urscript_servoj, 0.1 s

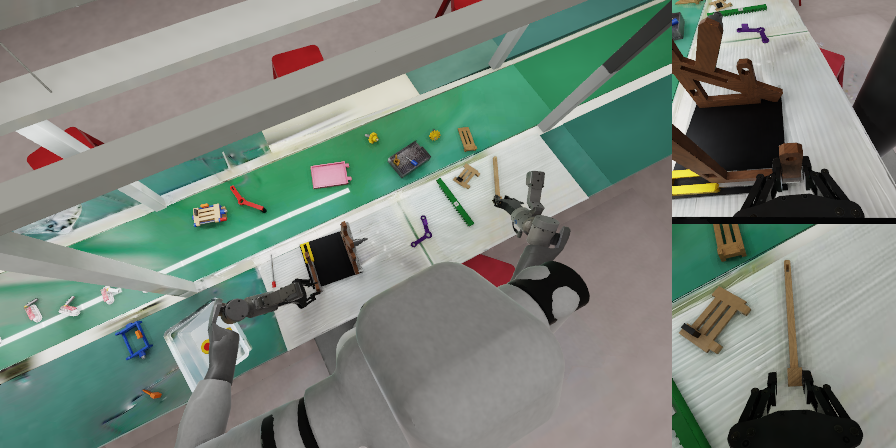R joints -26 3 56 -102 2 43 29, 214 -606 48, 58 -37 -72, -54 -84 0, 28. L joints 6 56 31 -99 -18 -12 -62, 225 117 61, -12 -86 -50, -99 14 0, 22. Camera 129 95 1014, 26 -13 -96, -45 -89 0
servoj([-0.4520, 0.0554, 0.9705, -1.7842, 0.0372, 0.7584, 0.5047]) # right
rq_move(156) # right
servoj([0.1003, 0.9778, 0.5405, -1.7192, -0.3099, -0.2038, -1.0760]) # left
rq_move(177) # left

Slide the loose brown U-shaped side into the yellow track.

rq_move(160) # right
servoj([0.0944, 0.9779, 0.5425, -1.7147, -0.3162, -0.1977, -1.0841]) # left
rq_move(125) # left
